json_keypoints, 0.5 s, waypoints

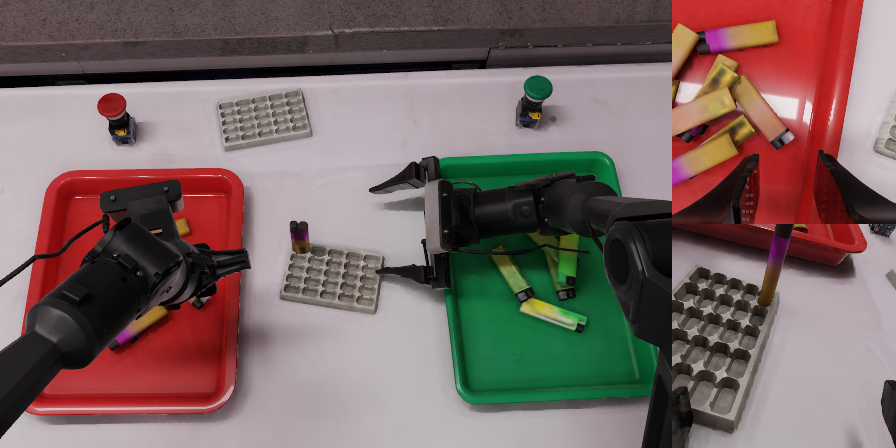R 386 -81 33, 12 88 -46, 97 0 24, 100. L 304 150 122, 36 2 -93, 14 -99 3, 30. Camera -2 0 871, 43 -2 -90, -6 -100 0
{"right": {"points": [371.8, -186.1, 89.0, 328.0, -80.5, 19.0, 444.1, -81.0, 47.8]}, "left": {"points": [261.6, 148.1, 234.0, 307.7, 125.5, 122.7, 300.9, 175.2, 121.1]}}

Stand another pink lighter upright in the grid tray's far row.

{"right": {"points": [371.5, -186.8, 86.5, 327.0, -82.8, 14.5, 443.4, -82.6, 42.4]}, "left": {"points": [274.6, 168.6, 232.1, 331.2, 149.0, 125.3, 293.4, 176.7, 111.4]}}
